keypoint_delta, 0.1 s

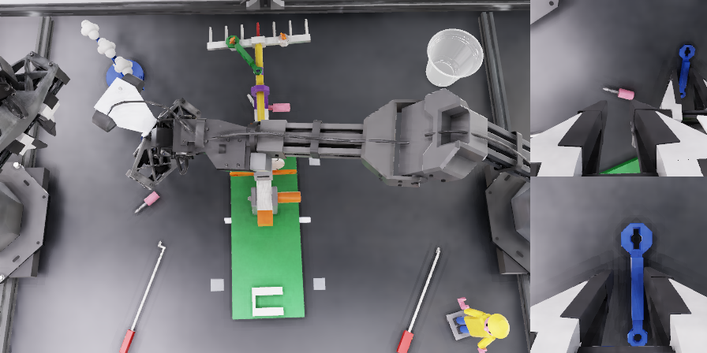R -197 777 287, -44 86 25, 49 0 87, 21. L -304 595 234, 0 100 0, 49 0 87, 16. Camera 800, -1 96 29, 100 1 0

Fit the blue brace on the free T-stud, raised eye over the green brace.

R500511505505501505501501497 L500500500502501504498501496
